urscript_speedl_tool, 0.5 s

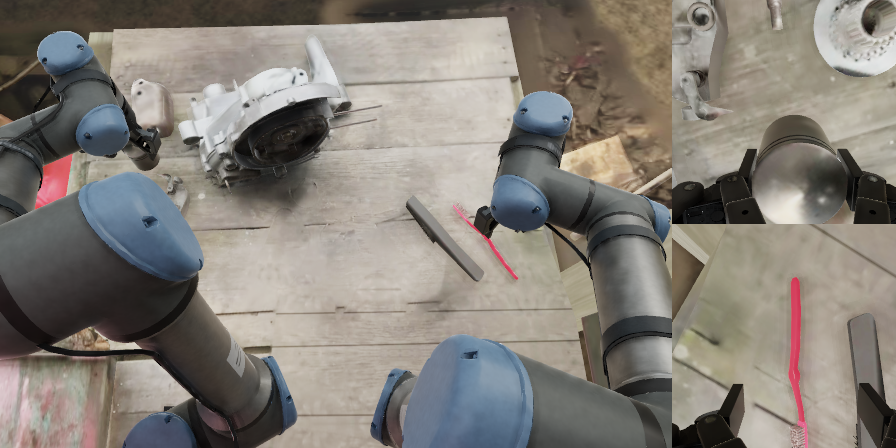R 328 870 330, 11 98 -17, -84 0 -54, 76. L -423 901 508, 0 100 -1, -97 0 25, 56. Camera 979, 0 94 35, 100 0 0

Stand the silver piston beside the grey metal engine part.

speedl(in_tool([0.000, 0.000, 0.000, 0.00, 0.00, 0.00]), a=5) # right
rq_move(33) # right
speedl(in_tool([0.002, -0.002, 0.054, 0.00, 0.00, 0.00]), a=5) # left
rq_move(210) # left
